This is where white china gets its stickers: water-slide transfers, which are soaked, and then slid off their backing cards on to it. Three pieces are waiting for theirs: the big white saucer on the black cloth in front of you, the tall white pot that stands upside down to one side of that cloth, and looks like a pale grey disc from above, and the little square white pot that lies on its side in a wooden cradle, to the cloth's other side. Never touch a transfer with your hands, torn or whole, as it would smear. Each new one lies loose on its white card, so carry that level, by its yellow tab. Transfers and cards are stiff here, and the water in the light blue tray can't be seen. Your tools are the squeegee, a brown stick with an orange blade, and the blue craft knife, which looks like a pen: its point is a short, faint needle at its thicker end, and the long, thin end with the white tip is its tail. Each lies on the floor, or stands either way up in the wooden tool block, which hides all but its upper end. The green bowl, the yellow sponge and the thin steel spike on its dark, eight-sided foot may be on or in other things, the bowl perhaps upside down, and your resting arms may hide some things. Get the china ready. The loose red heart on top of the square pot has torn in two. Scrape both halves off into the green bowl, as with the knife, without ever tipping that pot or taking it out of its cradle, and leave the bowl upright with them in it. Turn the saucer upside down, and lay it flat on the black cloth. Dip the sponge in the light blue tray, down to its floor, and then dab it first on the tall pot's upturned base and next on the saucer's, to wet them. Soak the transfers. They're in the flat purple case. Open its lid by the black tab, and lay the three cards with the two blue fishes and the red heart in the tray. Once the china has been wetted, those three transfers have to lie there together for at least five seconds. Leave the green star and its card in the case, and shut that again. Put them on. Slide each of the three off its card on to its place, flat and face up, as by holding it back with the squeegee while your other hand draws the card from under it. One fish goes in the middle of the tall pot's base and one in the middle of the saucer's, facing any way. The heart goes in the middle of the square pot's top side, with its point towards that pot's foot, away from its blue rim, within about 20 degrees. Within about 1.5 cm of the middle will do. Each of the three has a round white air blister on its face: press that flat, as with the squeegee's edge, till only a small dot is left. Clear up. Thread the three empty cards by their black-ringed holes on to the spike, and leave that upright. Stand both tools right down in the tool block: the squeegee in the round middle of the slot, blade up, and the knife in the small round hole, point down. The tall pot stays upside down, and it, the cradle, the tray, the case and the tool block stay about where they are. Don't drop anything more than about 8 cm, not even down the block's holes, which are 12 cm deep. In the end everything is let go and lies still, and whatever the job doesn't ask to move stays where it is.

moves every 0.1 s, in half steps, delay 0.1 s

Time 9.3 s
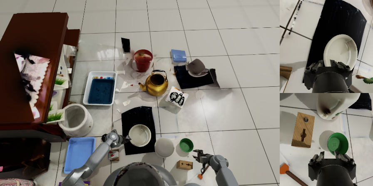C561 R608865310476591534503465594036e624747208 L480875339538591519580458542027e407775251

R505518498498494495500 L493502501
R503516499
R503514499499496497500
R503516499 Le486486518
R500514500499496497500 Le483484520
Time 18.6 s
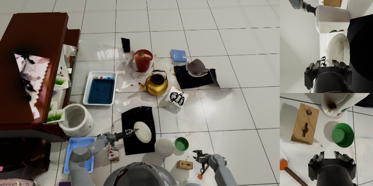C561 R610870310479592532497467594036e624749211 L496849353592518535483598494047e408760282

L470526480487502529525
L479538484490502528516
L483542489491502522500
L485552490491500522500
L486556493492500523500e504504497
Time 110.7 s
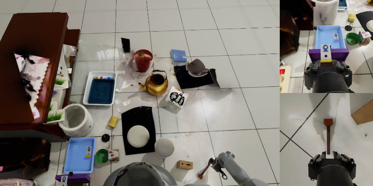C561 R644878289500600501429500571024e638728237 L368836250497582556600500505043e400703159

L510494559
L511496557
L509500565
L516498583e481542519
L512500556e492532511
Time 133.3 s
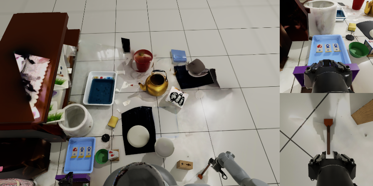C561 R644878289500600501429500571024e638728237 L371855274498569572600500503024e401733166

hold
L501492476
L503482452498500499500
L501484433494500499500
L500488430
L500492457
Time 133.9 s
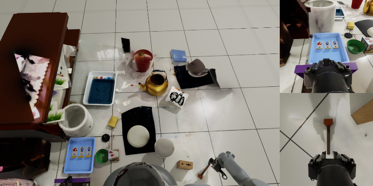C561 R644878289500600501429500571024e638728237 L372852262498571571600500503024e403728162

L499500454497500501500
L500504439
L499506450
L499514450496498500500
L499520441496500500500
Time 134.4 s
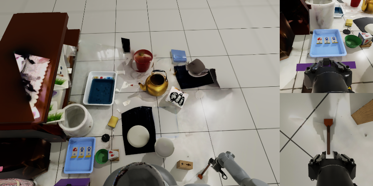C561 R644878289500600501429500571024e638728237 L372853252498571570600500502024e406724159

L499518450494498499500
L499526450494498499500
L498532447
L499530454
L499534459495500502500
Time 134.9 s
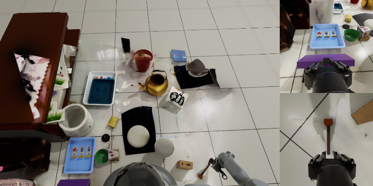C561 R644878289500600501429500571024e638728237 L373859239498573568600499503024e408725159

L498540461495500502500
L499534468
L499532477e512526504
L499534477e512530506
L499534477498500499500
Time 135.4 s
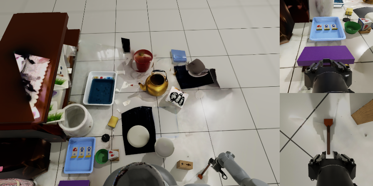C561 R644878289500600501429500571024e638728237 L373867232498575566600500503024e409730159

L498524486
L499520488
L498520490497500501500
L497518492
L497512496
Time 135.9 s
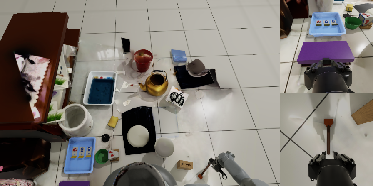C561 R644878289500600501429500571024e638728237 L373873229499576565600500502024e410734161

L499510497
L499512497
L497514496
L497514496
L499508497500498500528
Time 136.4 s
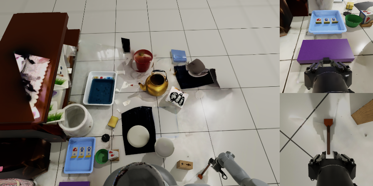C561 R644878289500600501429500571024e638728237 L373876227499576565600500502024e410736162

L498502499500498500528
L497500501500500500521
L497500501500500500505
hold
hold
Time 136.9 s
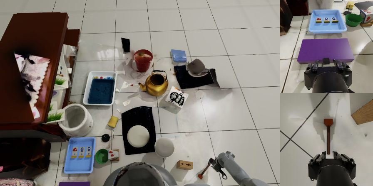C561 R644878289500600501429500571024e638728237 L373876227498576565600500503051e410737162

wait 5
R500506500
R500512500
R499514502
R498514499
R498514499
R499514497
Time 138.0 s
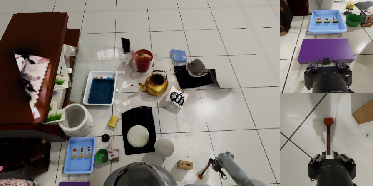C561 R644881289500600501429500571024e637731237 L373876227498576565600500503051e410737162

R500514500
R501516498
R500514500
R498512499
R500512500
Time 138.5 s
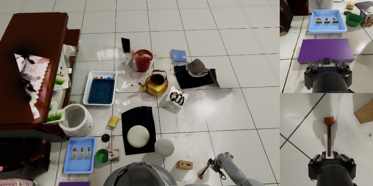C561 R644884289500600501429500571024e636734237 L373876227498576565600500503051e410737162

R498510499
R498508499
R499508502
R500508500
R498508499
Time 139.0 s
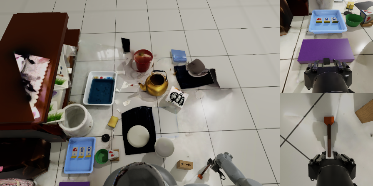C561 R644886289500600501429500571024e635736238 L373876227498576565600500503051e410737162

R498508499
R500500500
hold
R500498500
hold
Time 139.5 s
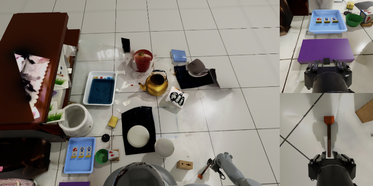C561 R644886289500600501429500571024e635736238 L373876227498576565600500503051e410737162

hold
hold
hold
R501502498500500500476
R499504497500500500476
R501502498500500500486
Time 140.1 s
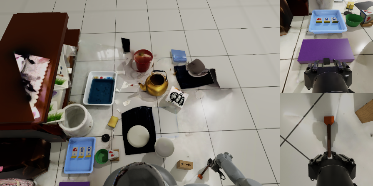C561 R644886289500600501429499571011e635736238 L373876227498576565600500503051e410737162

R501502498500500500489
R499502497500500500489
R499502497498500499489
hold
hold
hold
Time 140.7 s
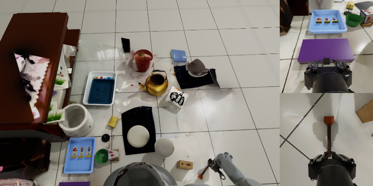C561 R644886288500600500429500571011e635735238 L373876227498576565600500503051e410736162

hold
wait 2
R497468501 L511472492500502500485
R497432501 L521446482501504498485
R500416509504496500490 L536450505501506494489
R494418515506494501490 L550466537504508493500
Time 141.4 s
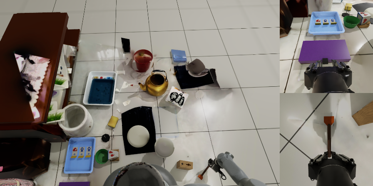C561 R643877288500600501429499571012e638727237 L376869225501577564600498501037e410731159

R487424511504494502490 L553470559506508492500
R493446510 L536480535503506495500
R487448511506496501490 L536480535503506495500
R476440512507494504490 L547478540501508494500
R475430514507492504490 L553474550504510493500
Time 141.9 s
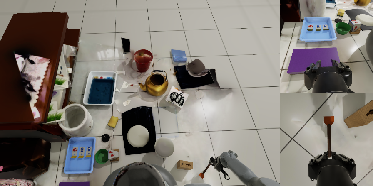C561 R638862291497600505427494568012e641710238 L386864236509575566600493495036e410727158

R484452510504494502490 L537480537505506496500
R481452506504494502490 L539482534503506495500
R472442510507492504490 L548480538502508492500
R473432513507490504490 L553474550505510491500
R484454505504494502490 L536480535503506495500e504500497
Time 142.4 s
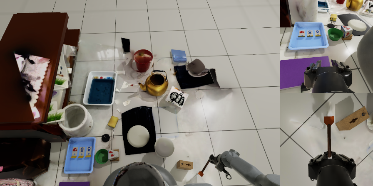C561 R631847294493599510423488563012e642694241 L396858246517572567598487488036e408725158

R483454507504494500490 L538480531503506495500e505500498
R472442510505494503490 L546476542504506493500
R468432515507492504490 L553474550504508493500
R483452511506494501490e484442521 L538480535503506495500
R479454510505494503490e483446520 L537480537503506495500
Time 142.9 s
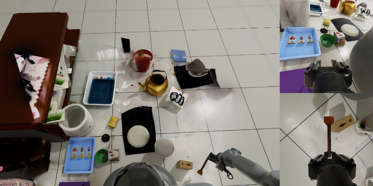C561 R626835296490598515421483559012e639679244 L406854255524570567597483483036e407725159

R468444515509490505490 L546478542504508493500
R464436522512490504490 L554472553506510492500
R477458509505494503490 L538480535503506495500
R471460512505492503490 L538480535503506495500
R459452517509490505490 L546478542504508493500
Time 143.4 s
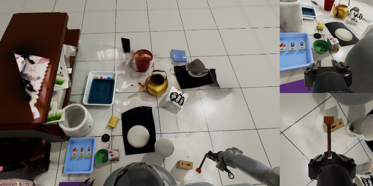C561 R618823299485597520418477552012e635668247 L415849264532567567595478477036e405726161

R452442522512488506490 L552472552505508491500
R471462512507492504490 L538478535503506495500
R468466515507492504490 L539478534503506495500
R451462520512488506490 L546478542503508495500
R442456524514486507490 L552472552505508494500
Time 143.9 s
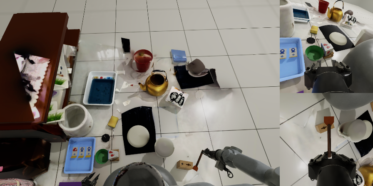C561 R607812304478594528415468542012e632660246 L426844274539564566592474471036e402729163

R461472514509492505490 L536478535503506495500
R459478519511490506490 L537480533504506493500
R444476525514486507490 L546478542504508493500e498524512
R433474528516484508490 L553472550504508493500
R451482520511490506490 L536478535503506495500
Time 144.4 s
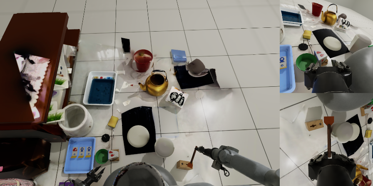C561 R594806309469589535413459528012e631659244 L436839285547560565588469465036e400734167

R450486522510490507490e503508506 L537478533503506495500
R438486529513486509490e508516506 L545478539504506493500
R428486530517484511490 L553470550506508492500
R447490520512488506490 L537480533503506495500
R448494518511490508490 L537478533503506495500
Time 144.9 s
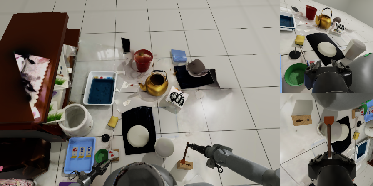C561 R581803315460583540414451515012e633663244 L445834294553556564585466460036e399740172

R437492526513486509490 L545478539504508493500
R427490527515484510490 L551470549505508491500
R449492521512490506490 L537480533503506495500
R449494521511490508490 L538480531503506495500
R437496526513486509490 L546478537503508495500
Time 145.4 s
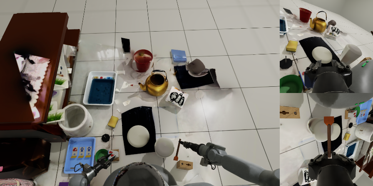C561 R567802320451575544416445499012e637673244 L454830303559552561581462455036e397747178

R430494531517484511490 L552470547504508493500
R450494522511490508490 L537478533504506493500
R450496522511490508490 L535480532504506493500
R441500528516486508490 L541480537501508494500
R430500531517486511490 L548474546504508493500
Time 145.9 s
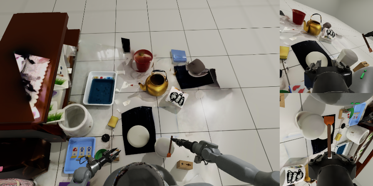C561 R552802326440566545422441482011e641689242 L465824313566547559575459449036e397754186

R451498524511492508490 L533482531503506495500
R451496524511492508490 L534486529503506495500
R440498529514486507490 L543482538503506495500
R428496535517486511490 L550476546504508493500
R451494529512492511490 L533484531503506495500
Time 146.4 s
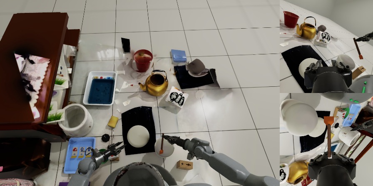C561 R537802331430556545429439465011e641713239 L475818323572542556570457443036e398762196

R451496524511492510490 L532484530501504494500
R442500529514488507490 L544482536501506494500
R429500528516486513490e463610501 L550474546504508493500
R451500520511490510490e470578500 L533484531503506495500
R453498525511492508490 L527490525500504496500
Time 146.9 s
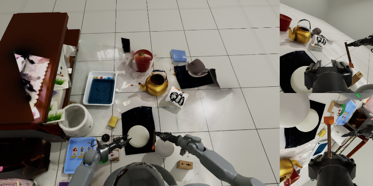C561 R524803336422546543438438452012e635735239 L484813332577537553564455438036e400769207

R441496530516488508490 L532490526500506496500e497510541
R429502528514486512490 L535482532503506495500e493510548
R451504520508490506490 L521492520
R453502521510490507490 L511498506
R445500523513486509490 L504502500
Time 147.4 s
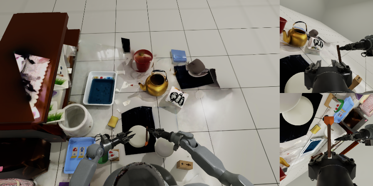C561 R510802342415536538448441438011e627750244 L490811337579535550561453436036e400771215

R442504524511488508490
R453502521510492507490 Le485492508
R475500509504496505490 Le482490509
R480502508504496502490
R478502511506494501490
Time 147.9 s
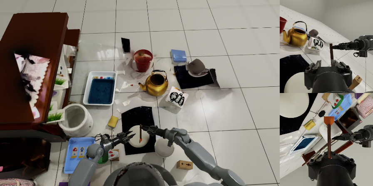C561 R501803346411529534455444431012e620758250 L490811337579535550561453436036e398770216

R476500512507494504490
R481500510504496505490
R485500508504496502490 Le486492506
R486500506 Le483490507
R486498506504498502490
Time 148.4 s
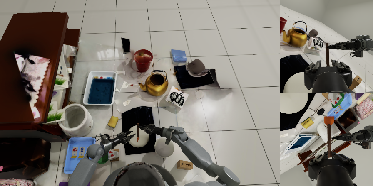C561 R496803348409526532459446427012e616761253 L490811338579535550561453436036e397769217

R486500506505496503490
R490500506
R495500504
hold
hold
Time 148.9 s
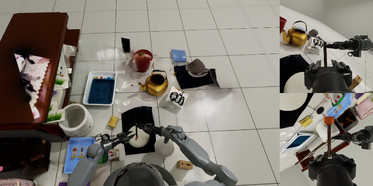C561 R493803349408524531461447425012e615762255 L490811337579535550561453436036e397769218

hold
L511508508
L524514515
L526514516
L514508507
L511508508
L513510509
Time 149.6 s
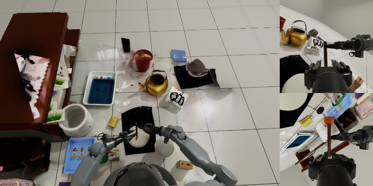C561 R493803349408524531461447425012e615762255 L495813341579535550561453436036e399772221

L514508507e498502517
L512508506e496500516
L511508506
L511508508
L510506507
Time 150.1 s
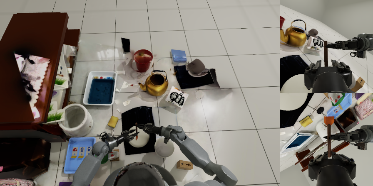C561 R493803349408524531461447425012e615762255 L498815343579535550561453436036e400772223

L505504503501500498463
L503502499501500498463
L503502499500500500475
L501502498500500500488
L501502498500500500488
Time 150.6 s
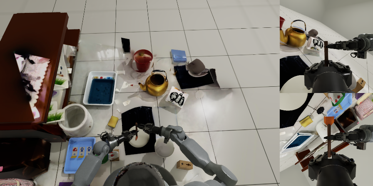C561 R493803349408524531461447425011e615762255 L498815343579534551561453436012e401773224

L501502498500500500488
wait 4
R500500500500500500519
R500500500500500500519
R500500500500500500515
hold
hold
hold
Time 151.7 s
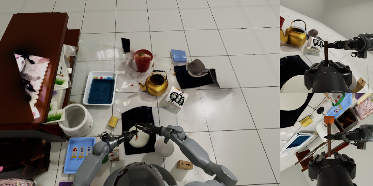C561 R493803349408524531461447425029e616761254 L498816343579534551561453436012e401773224

hold
R527492491
R557486482
R551492488
R546484486498506495500
R548466478497512494500
R545472478497510494500
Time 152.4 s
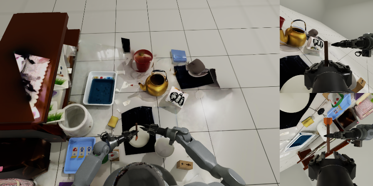C561 R505798345410526535457446428029e622755249 L498816343579534551561453436012e400773224

R518474482495516488500 L500498500506504505490e486492511
R499476484491528482500 L500498500515508510490e481488515
R485472472491528482500 L499500502527512518490
R485480472491526482500 L501502498534516522490
R487488473490526484500 L499500497544520528490
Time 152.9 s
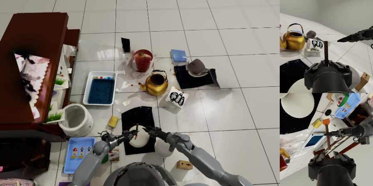C561 R508795342426542552433450445029e627749241 L499815343580534550559473424012e397771227

R484490474492528485500 L498502499552522534490
R482498475491524486500 L499502497543518527490
R480502474491518491500 L501498498529512517490
R485506481493518492500 L498500499524510515490
R488504485496510495500 L500498500513506509490
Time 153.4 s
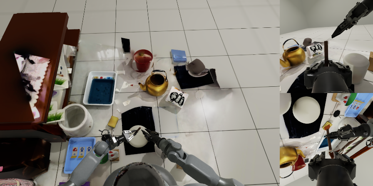C561 R506795338446555563416458466029e622756239 L499816343580534550548514414012e393768230

R487504486497506496500 L499500502508504506490
R496512491495510493500 L499498502511504506490
R489510486495512493500 L497500501512504506490
R491504491497508496500 L496502500508502506490
R490500493 L497502501
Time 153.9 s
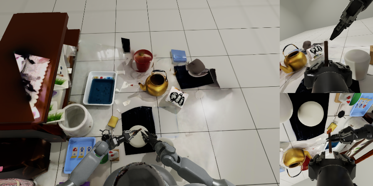C561 R505797335454560566412461474029e617763238 L499816343580534550544524414012e392767231

hold
hold
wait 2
R491514509
R484524519
R484524523
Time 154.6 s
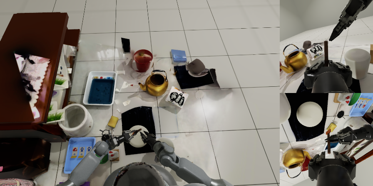C561 R503799337454560566412461474029e614765239 L499816343579534550544524414012e391767231

R491514513
R493512510
R492512511
R491512513
R492510511
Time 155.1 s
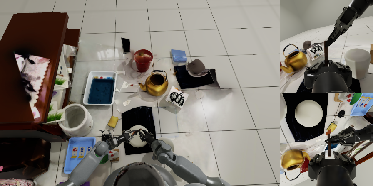C561 R501802340454560566412461474029e611768241 L499816343579534550544524414012e391767231

R493512510
R493512510
R493510510
R496506507500500500471
R498502504500500500471
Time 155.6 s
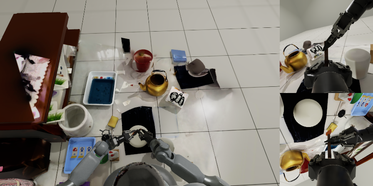C561 R499805342454560566412460474018e609769243 L499816343579534550544524414012e391767231

R502500501500500500482
R502500501500500500489
R502500501500500500489
R502500501500500500489
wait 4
L499500502500500500524
L499500502500500500524
L500500500500500500520
